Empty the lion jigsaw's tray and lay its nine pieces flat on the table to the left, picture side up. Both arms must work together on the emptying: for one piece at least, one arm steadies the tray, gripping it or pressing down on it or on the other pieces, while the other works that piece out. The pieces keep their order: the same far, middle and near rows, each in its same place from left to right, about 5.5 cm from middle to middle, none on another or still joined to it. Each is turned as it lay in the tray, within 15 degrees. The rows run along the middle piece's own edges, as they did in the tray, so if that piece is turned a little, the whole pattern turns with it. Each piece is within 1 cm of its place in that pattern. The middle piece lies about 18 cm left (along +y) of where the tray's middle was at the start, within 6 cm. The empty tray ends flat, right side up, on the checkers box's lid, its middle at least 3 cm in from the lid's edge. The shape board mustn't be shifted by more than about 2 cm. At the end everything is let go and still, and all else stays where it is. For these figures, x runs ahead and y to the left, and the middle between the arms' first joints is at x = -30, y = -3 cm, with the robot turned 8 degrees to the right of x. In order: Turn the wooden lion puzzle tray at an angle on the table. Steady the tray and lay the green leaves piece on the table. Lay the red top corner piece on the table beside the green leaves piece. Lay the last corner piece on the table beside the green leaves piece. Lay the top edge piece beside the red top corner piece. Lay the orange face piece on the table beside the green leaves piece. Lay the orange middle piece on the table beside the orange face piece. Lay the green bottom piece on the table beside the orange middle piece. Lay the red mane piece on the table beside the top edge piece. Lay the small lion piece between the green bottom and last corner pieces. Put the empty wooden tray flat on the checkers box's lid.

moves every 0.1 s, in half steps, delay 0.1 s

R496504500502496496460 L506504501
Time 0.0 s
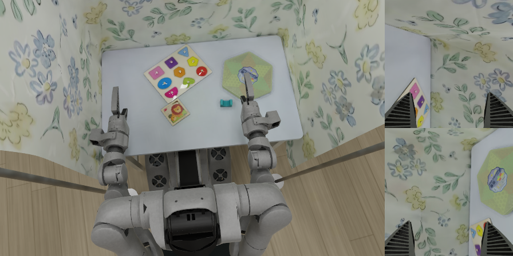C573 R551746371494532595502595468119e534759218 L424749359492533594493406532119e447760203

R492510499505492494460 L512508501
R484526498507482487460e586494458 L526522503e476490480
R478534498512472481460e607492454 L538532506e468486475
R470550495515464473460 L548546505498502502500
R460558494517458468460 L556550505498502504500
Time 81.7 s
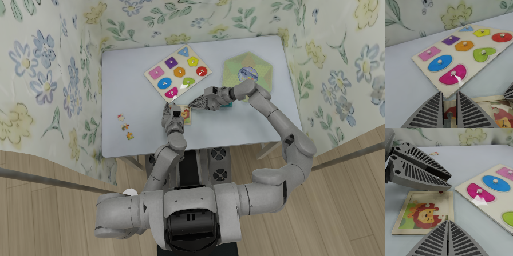C573 R492815377421562503504501600000e591750295 L466809377483558580597522504022e433772245

R502506498 L389506485502470484500
R502506498 L389506485502470484500
R502506498 L387508487504470484500
R502506498 L396508490504472484500
R502506498 L402510491504472484500
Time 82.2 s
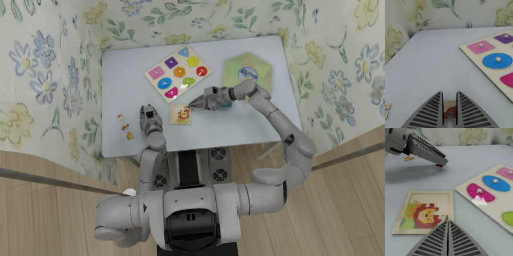C573 R492815377421562503504501600000e591750295 L435810374469559575595510531022e433771234

R502506498 L418510492503476486500
R502506498 L430510493501480488500
R502506498 L454514496501488492500
R502506498 L472514499501492494500
R502506498 L490514501
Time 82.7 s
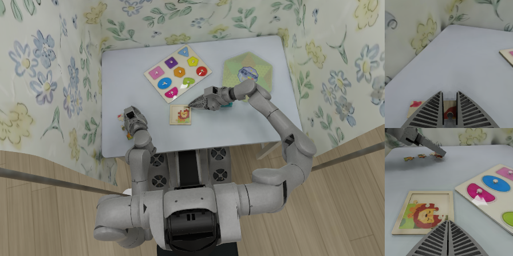C573 R492815377421562503504501600000e591750295 L416813372462561569588501548022e436771232

R502506498 L500514502
R502506498 L504510504
R502506498 L502510502
R502506498 L502506502
R502506498
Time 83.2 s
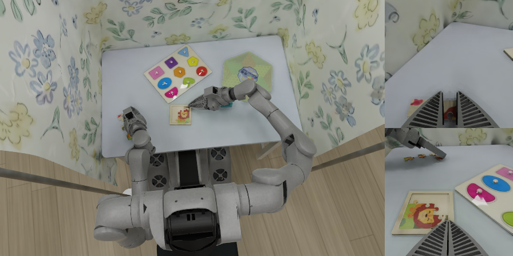C573 R492815377421562503504501600000e591750295 L415815372462561569587499549022e436771232

R502506498
R502506498
R502506498
R502506498
R502506498
R502506498
R502506498 L500500500500500500514
R502506498 L500500500500500500509
R502506498
R502506498
R502506498
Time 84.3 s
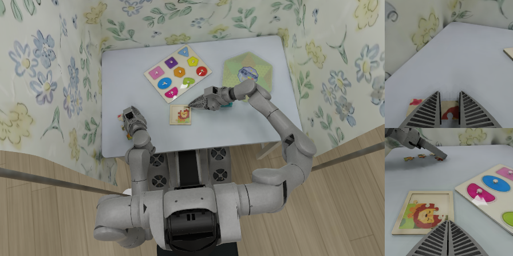C573 R492815377421562503504501600000e591750295 L415815373462561569587499549031e436771232

R502506498
R502506498 L500496498
R502506498 L500490498
R502506498 L500484498500500502507
R502506498 L500484498500500502507
R502506498 L512486501500502500505
R502506498 L522488500500504500500
R502506498 L546490500500510500500
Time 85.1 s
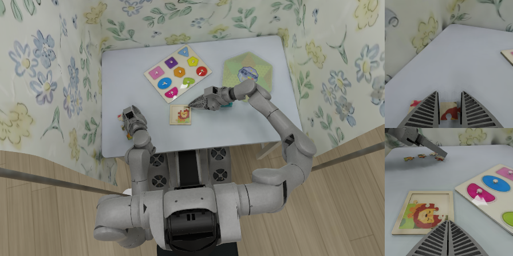C573 R492815377421562503504501600000e591750295 L417812373463561570588499547037e436771231

R502506498 L562492498500514500500
R502506498 L581496496498520502500
R502506498 L593498497498522502500
R502506498 L603498498500524502500
R502506498 L609500497500526500500
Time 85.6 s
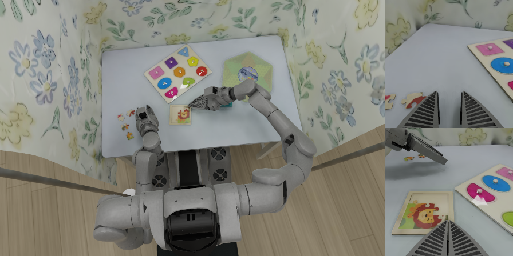C573 R492815377421562503504501600000e591750295 L440811373476561575595499531037e435771231

R502506498 L611500497500526500500
R502506498 L609498499500526502500
R502506498 L606500500500524502500
R502506498 L598500502500522502500
R502506498 L584502502500520502500
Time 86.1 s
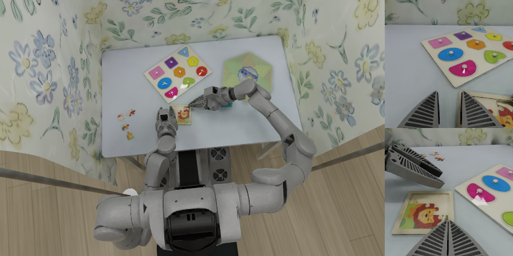C573 R492815377421562503504501600000e591750295 L469811372493561579600499509037e434771234

R502506498 L572502503500518502500e487502529
R502506498 L548502503500512502500e488502525
R502506498 L530504503500508502500
R502506498 L514502501
R502506498 L508500501
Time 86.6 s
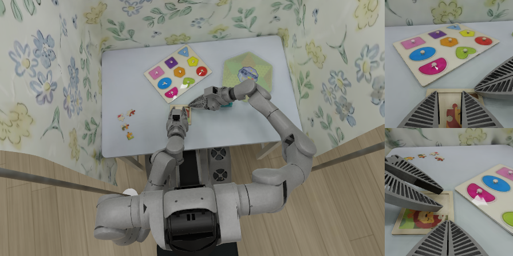C573 R492815377421562503504501600000e591750295 L480812372500561579600500500037e433772238

R504506498 L504498500
R502506498 L504498500
R502506498
R502506498
R502506498
R502506498
R502506498
R502506498 L504504498500502498475
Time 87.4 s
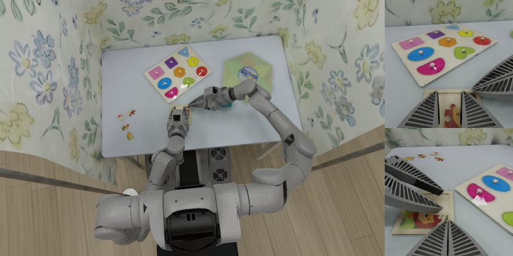C573 R492815377421562503504501600000e591750295 L480812372500561579600500499037e433772239

R502506498 L508508497500502498475
R502506498 L506508497500502498490
R504506498 L504512496
R502506498 L500514498
R502506498 L500514498
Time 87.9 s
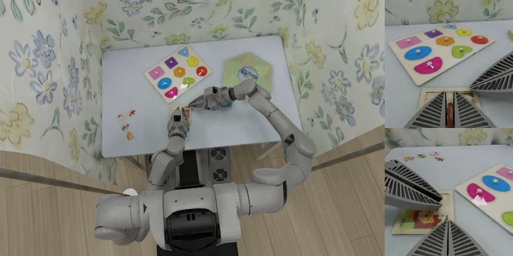C573 R492815377421562503504501600000e591750295 L482813372502561579600499498011e432772238

R502506498 L500512498
R502506498 L500510498
R502506498 L500510498
R504506498 L500508498
R502506498 L500506498
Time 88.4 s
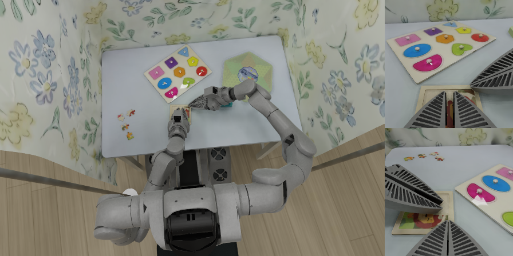C573 R492815377421562503504501600000e591750295 L482815372502561579600499498012e431772238

R502506498 L500504498
R502506498 L500504498
R502506498 L500504498
R502506498 L500504496
R502506498 L498502496
R504506498 L498502498
R504506498
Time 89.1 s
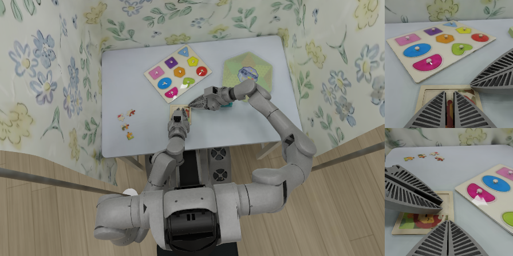C573 R492815377421562503504501600000e591750295 L482815372502561579600499498012e431771238

R502506498 L500502498
R502506498
R502506498 L500502498498500500495
R502506498 L500502498500500500495
R504506498 L502502498500500500495
R504506498
R502506498
R502506498
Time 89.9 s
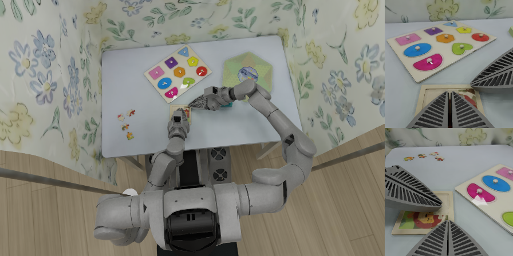C573 R492815377421562503504501600000e591750295 L482815372502561579600499498003e431771238

R502506498 L502502500500500500507
R502506498 L502498500
R504506498 L502496500
R504506498 L498496500
R502506498 L492498499
R502506498 L486498501
R504506498 L482498500
R504506498 L482498502
R502506498 L482498502
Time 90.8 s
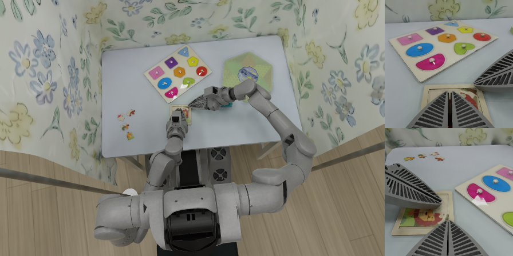C573 R492815377421562503504501600000e591750295 L480815372502561579600499498003e430771237

R502506498 L482498502
R504506498 L484498500
R504506498 L490498501
R502506498 L494498501
R502506498 L498494502
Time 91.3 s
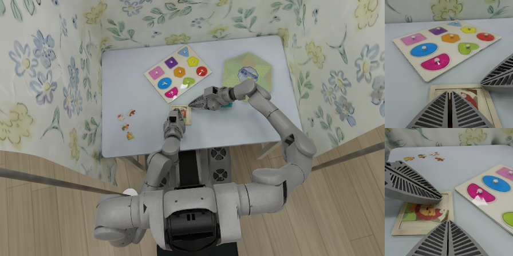C573 R492815377421562503504501600000e591750295 L477815372502561579600499498003e428771236

R504506498 L498492502
R504506498 L498480502
R502506498 L498472502
R502506498 L498478504
R504506498 L497488506
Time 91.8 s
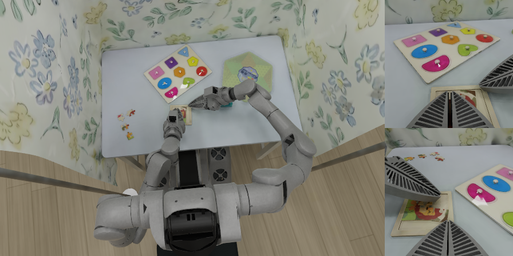C573 R492815377421562503504501600000e591750295 L477813371502562579600499497003e429771236

R504506498 L497492508
R504506498 L497492506
R502506498 L497492506
R502506498 L497494506
R504506498 L497494506
R504506498 L498496504
R502506498
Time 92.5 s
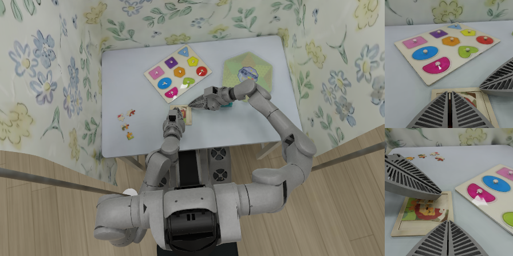C573 R492815377421562503504501600000e591750295 L476812372502561579600499498003e429771236

R502506498
R504506498
R504506498 L488496499500496500500
R502506498 L476494496500494500500
R502506498 L453498489498488500500
R504506498 L431502481498482500500
R504506498 L414506478498478500500
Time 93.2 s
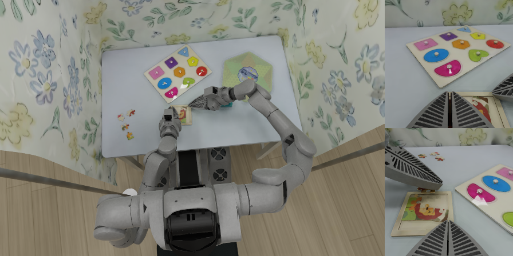C573 R492815377421562503504501600000e591750295 L466810371495561579600499507003e430771234

R502506498 L404506475498474500500
R502506498 L396506474498472500500
R504506498 L392508473498472500500
R504506498 L394510474500474500500
R502506498 L400510476500474500500
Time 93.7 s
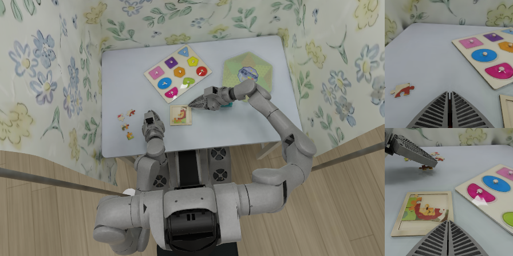C573 R492815377421562503504501600000e591750295 L441810367478561576596500528003e432769226

R502506498 L412512477498476498500
R504506498 L424512481498480498500
R504506498 L447514485500486500500
R504506498 L467516489500490500500
R502506498 L483520492
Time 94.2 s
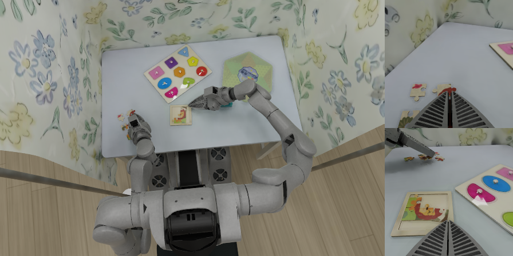C573 R492815377421562503504501600000e591750295 L422812363465561571590499544003e433768222

R502506498 L492518495
R504506498 L498516496e513500495
R504506498 L498514496e515500495
R502506498 L501512494
R502506498 L499508494
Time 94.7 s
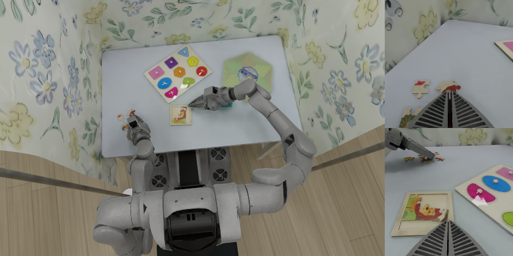C573 R492815377421562503504501600000e591750295 L421815363464561571589499546003e435768221

R504506498 L498506496
R504506498 L498504496
R502506498 L498504496
R502506498 L498504496
R504506498
R504506498
R504506498
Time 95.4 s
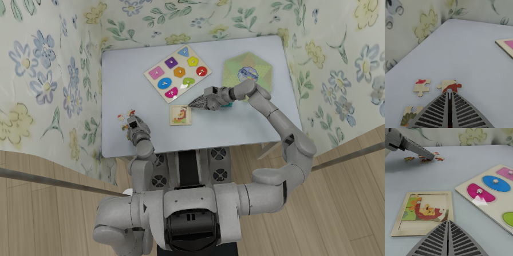C573 R492815377421562503504501600000e591750295 L420815362464561570589499546003e435768221

R502506498 L500502500498500500514
R502506498 L500500500500500500509
R504506498
R504506498
R502506498
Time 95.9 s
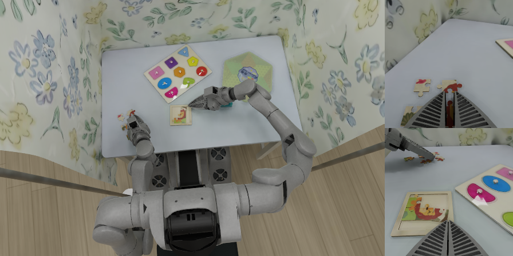C573 R492815377421562503504501600000e591750295 L420815362464561570589499546012e435768221

R502506498
R504506498 L502496500
R504506498 L502492500
R502506498 L500486500500500500526
R502506498 L500480500500500500526
R504506498 L512482503500502500515
R504506498 L524486506500506500500
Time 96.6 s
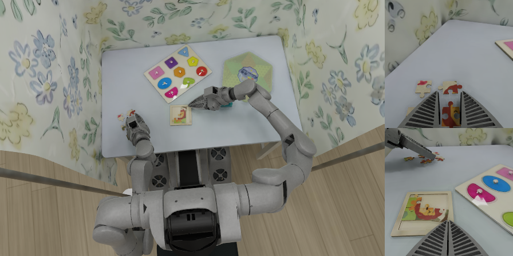C573 R492815377421562503504501600000e591750295 L420813362464562570589500546036e436768221

R502506498 L549490509500512498500
R502506498 L565490510500516498500
R504506498 L585492512500520500500
R504506498 L597492513502522500500
R502506498 L603494514502526500500
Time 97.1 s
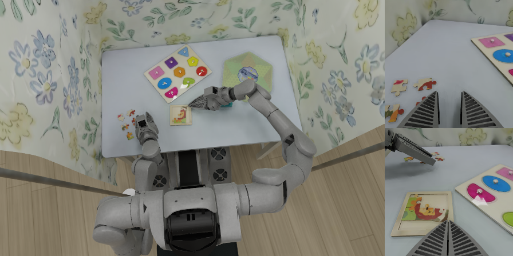C573 R492815377421562503504501600000e591750295 L439811364475562574595500532038e435769223

R502506498 L607496516500526500500
R504506498 L611496517500526502500
R504506498 L613496517500528500500
R502506498 L605498514500526500500
R502506498 L599498514502524500500
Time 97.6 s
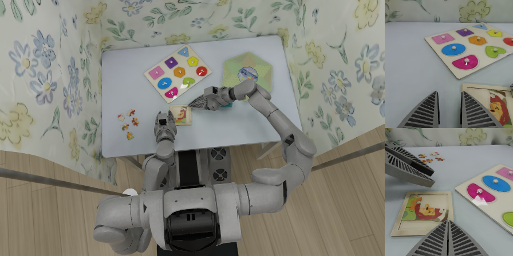C573 R492815377421562503504501600000e591750295 L465811367492562578599499511038e433770228

R504506498 L587500514502522502500
R504506498 L571500513500518502500
R502506498 L551500511500512500500
R502506498 L535500507500508500500e490502523
R504506498 L520498506e488500515
